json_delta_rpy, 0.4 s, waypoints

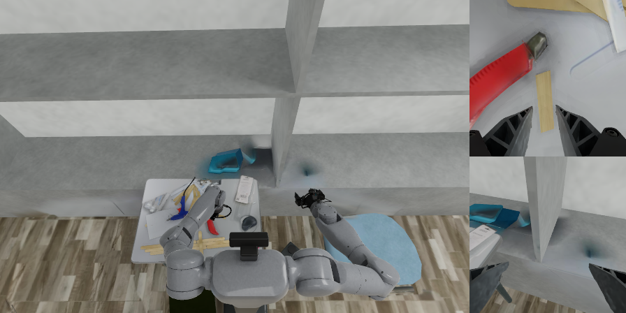R 468 -305 206, 81 20 -55, 24 -97 1, 82. L 415 148 35, 0 1 -100, 94 -35 0, 24. Camera -159 20 1510, 55 2 -84, 0 -100 -3

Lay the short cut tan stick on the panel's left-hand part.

{"left": {"position": {"x": -1.6, "y": -1.5, "z": -25.3}, "rotation": {"roll": -0.3, "pitch": 0.5, "yaw": 3.1}, "grip": 0.30}}
